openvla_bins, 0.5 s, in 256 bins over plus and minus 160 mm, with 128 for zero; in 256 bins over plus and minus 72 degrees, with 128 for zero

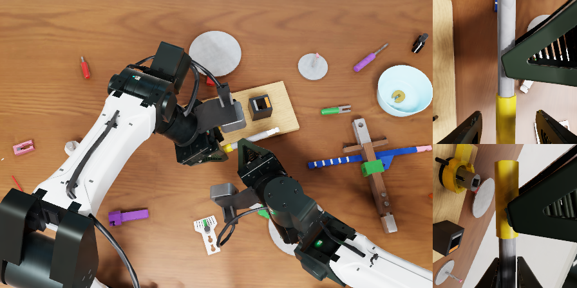R 54 3 778, -39 -70 60, -41 -45 -79, 11. L 6 9 783, 62 36 70, 16 81 -56, 39. Camera 898, 0 -33 -94

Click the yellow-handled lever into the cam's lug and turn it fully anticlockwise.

113 124 129 123 123 128 0 86 104 138 127 124 124 108
